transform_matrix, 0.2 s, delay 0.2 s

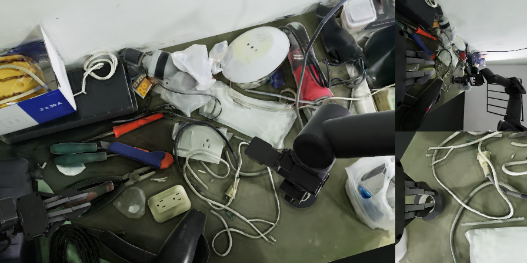R 282 -251 37, -11 -9 -99, 64 -76 0, 20. L 361 211 202, 9 -94 -33, -100 -9 0, 15. Camera 180 17 1199, 25 -7 -96, -26 -96 0
right matrix: 0.757 0.645 -0.108 0.282 0.638 -0.764 -0.094 -0.251 -0.143 0.002 -0.990 0.037; gripper: 0.020
left matrix: 0.029 -0.996 0.088 0.361 -0.332 -0.092 -0.939 0.211 0.943 -0.002 -0.333 0.202; gripper: 0.015

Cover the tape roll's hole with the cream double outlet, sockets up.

right matrix: 0.761 0.639 -0.107 0.284 0.633 -0.769 -0.092 -0.251 -0.141 0.002 -0.990 0.040; gripper: 0.021
left matrix: 0.028 -0.996 0.089 0.361 -0.333 -0.093 -0.938 0.211 0.943 -0.003 -0.334 0.202; gripper: 0.016
